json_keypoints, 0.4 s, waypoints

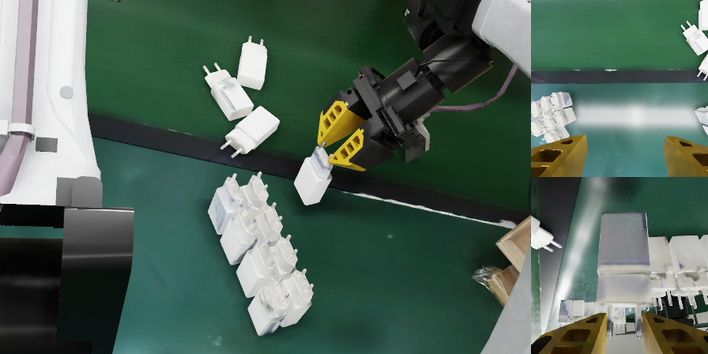R 317 -54 122, -28 53 -80, -90 -45 2, 21. L 281 249 308, 48 0 -88, 0 -100 0, 47. Camera -173 159 704, 58 -18 -79, 6 -96 27
{"right": {"points": [350.5, -117.9, 218.0, 335.0, -44.9, 121.8, 298.3, -63.1, 122.6]}, "left": {"points": [223.3, 249.1, 413.6, 280.4, 215.6, 307.9, 280.6, 283.0, 308.2]}}

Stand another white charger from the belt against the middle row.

{"right": {"points": [346.1, -113.2, 220.4, 321.0, -43.4, 125.6, 303.3, -52.5, 125.7]}, "left": {"points": [222.6, 248.8, 413.6, 279.6, 214.9, 308.0, 280.0, 282.6, 308.2]}}
